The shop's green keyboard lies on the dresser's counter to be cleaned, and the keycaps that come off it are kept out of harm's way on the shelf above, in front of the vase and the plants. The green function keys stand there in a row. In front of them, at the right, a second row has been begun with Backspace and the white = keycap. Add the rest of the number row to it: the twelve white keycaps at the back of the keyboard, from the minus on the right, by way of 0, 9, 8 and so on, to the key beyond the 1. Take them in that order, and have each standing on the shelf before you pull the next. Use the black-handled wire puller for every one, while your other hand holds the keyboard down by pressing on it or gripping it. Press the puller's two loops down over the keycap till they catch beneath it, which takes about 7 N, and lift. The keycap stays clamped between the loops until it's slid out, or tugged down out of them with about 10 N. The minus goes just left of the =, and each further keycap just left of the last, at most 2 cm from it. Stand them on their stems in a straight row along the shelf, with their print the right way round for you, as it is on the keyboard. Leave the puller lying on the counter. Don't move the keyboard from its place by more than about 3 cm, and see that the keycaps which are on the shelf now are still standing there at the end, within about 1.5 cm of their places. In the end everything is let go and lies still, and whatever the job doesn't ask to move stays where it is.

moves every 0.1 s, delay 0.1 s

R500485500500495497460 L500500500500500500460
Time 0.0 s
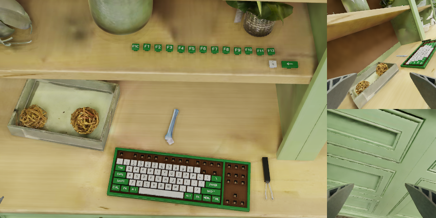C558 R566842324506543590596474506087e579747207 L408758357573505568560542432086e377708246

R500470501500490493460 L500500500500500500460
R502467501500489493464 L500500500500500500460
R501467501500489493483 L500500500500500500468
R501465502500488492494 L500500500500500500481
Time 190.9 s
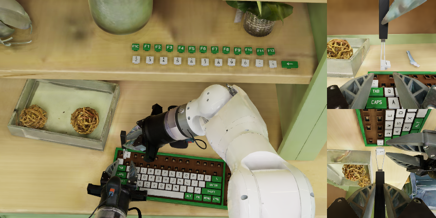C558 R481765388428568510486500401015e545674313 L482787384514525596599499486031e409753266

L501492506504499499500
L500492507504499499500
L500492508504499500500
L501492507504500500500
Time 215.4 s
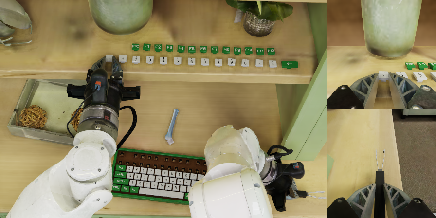C558 R592793364565576498497500400014e531677312 L477709408504517598600500497014e417735297

R506508499499499496490
R504507501
R502507501e510504503
R502506502e513502503
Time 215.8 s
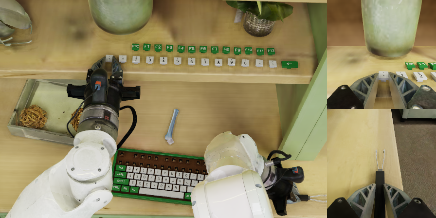C558 R594796363568573498498499400014e532681313 L477709408503517598600500497014e417735297

R498508500
R498507501
R500506501
R501504501
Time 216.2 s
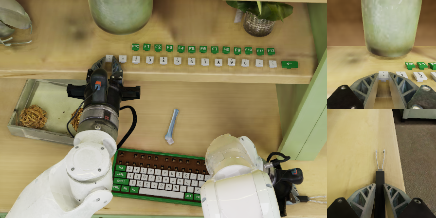C558 R594799363568574498498499400014e535682314 L477709408503517598600500497014e417735297

R501502501
hold
hold
R500500501501500500521 L500500500500500500514
R500500501501500500521 L500500500500500500508
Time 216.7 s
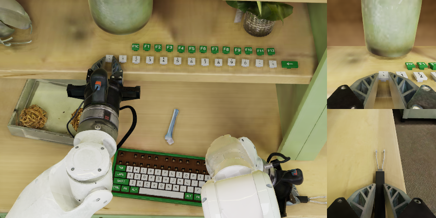C558 R594799363568574498498499400016e535682314 L477709408503517598600500497015e417735297

R500500499500500500516 L500500500500500500505
L500497500
L500497500
L500498500
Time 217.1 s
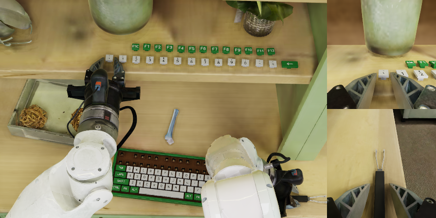C558 R594800363568574498498500400034e535682314 L477710409503518598600500497022e417735297

L500498500
R501491501 L500495495
R501481501 L500492491
R509472501 L501491486
R517469501 L500492483
R518474500 L501494486
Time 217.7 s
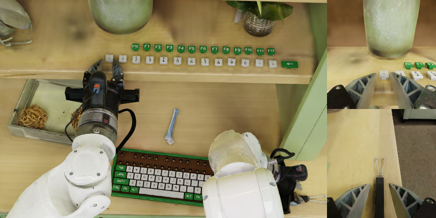C558 R596792363567574499498500400034e536677313 L476707404503518598600500497022e417735297

R516479500e511485497 L500492481
R514484499e511488497 L500491475
R511487499 L500489476e493497498
R509489499 L500492481e492494500
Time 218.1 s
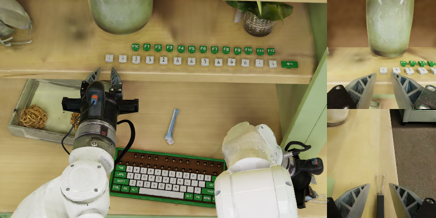C558 R602784363568574499498500400034e539670312 L476704396503518598600500497022e416736296

R507493500 L500494490
R504497500 L501496492
L500496490
L500495490
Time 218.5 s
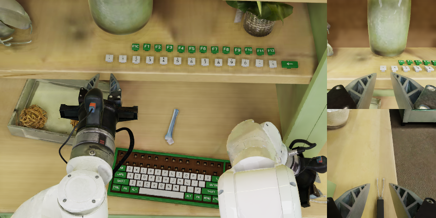C558 R603782363567574499498500400034e540669311 L476702391503518598600500497022e414735295

L500496492e494493501
L501497493e493492501
L500496494
L501497494
